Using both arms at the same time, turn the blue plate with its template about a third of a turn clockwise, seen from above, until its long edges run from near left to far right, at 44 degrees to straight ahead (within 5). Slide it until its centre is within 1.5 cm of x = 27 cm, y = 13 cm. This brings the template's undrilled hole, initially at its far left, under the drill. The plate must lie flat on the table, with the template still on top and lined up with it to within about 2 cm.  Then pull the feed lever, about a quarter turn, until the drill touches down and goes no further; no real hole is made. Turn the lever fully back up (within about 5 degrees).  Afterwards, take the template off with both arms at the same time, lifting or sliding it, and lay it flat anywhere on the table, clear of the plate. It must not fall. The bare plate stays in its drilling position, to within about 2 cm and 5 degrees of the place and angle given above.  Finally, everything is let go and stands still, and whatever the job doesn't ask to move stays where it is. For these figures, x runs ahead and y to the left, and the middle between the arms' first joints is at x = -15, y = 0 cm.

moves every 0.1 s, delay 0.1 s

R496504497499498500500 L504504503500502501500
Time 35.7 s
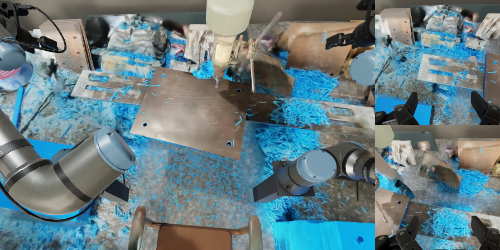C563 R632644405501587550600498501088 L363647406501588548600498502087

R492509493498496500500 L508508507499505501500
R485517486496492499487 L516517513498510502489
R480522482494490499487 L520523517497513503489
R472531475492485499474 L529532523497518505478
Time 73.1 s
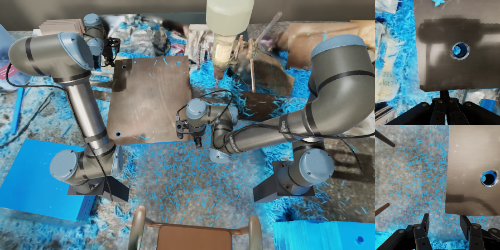C563 R506749355500600501488499599055 L380747479500600500506500400001

R494499496500501500500 L503501502499501500500
R494499496 L503501503
R494499496500502500500 L503501502500502500500
R496499498 L502501502
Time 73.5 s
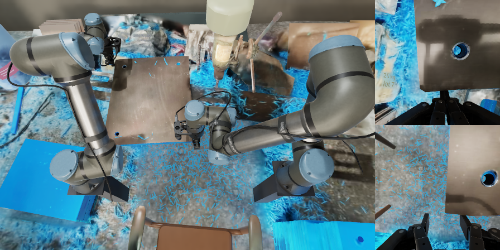C563 R504749354501600501489499599055 L381747479500600500505500400001

R496500498 L502501502
R496500497 L502500502
R495499497500501501500 L503500502500501500500
R495499497 L502500502
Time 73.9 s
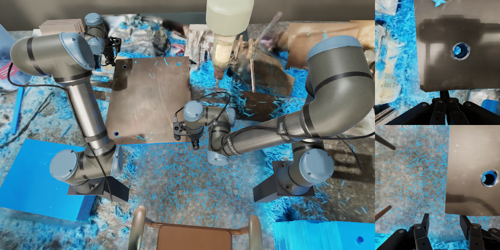C563 R503749353501600501491499600055 L381747480500600500504500400001

R496499498 L502501502
R496499498 L502501502499501500500
R497499499 L502501501
R496499498 L502501501
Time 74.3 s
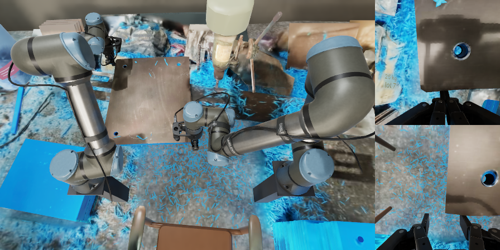C563 R503749352500600501491499600055 L381747480500600500503500400001

R496499498500501501500 L502501501
R495499498 L503501501500501500500
R496499498 L502500502
R496499498500501500500 L503500502
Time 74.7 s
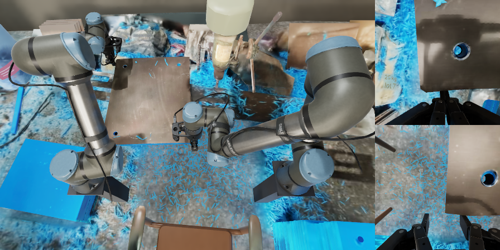C563 R502749352500600501492499600055 L382747480500600500502500400001

R496499498 L503501502
R496499498 L503501501500501500500
R497499499 L502501501
R498499499
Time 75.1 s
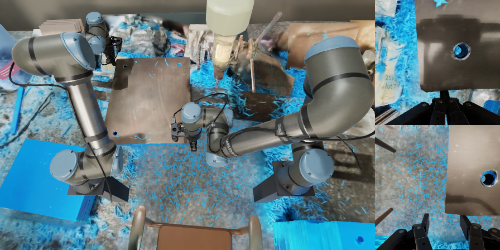C563 R501749351501600501493499600055 L382747481500600500501500400001

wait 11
R497499499 L502501501
R496500498 L502501501
R495500497 L503500502
R496500497500501500500 L503500501
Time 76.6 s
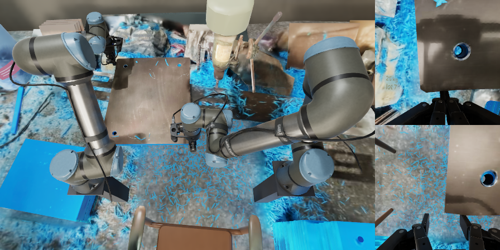C563 R500749350500600501493499600055 L383747481500600500501500400001

R495499496 L504500502500501500500
R495500496500502500500 L504501502
R494500495 L504501503500503500500
R494500495500503501500 L505501503
